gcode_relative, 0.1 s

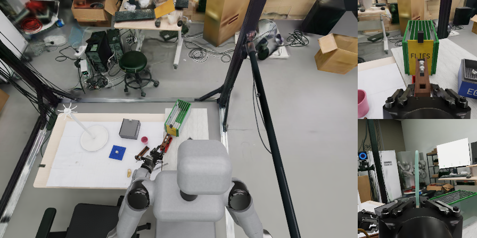R 308 -6 227, 74 67 0, 67 -73 -14, 6. L 348 160 104, 80 -34 -50, -39 -92 0, 30. Camera -105 30 1365, 47 1 -88, 1 -100 -1

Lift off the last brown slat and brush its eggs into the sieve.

T1 G91 G1 X0.0 Y0.0 Z0.0 A0.0 B0.0 C0.0 S0.0
T2 G91 G1 X-5.1 Y-10.4 Z-1.2 A0.1 B0.4 C-3.0 S18.4
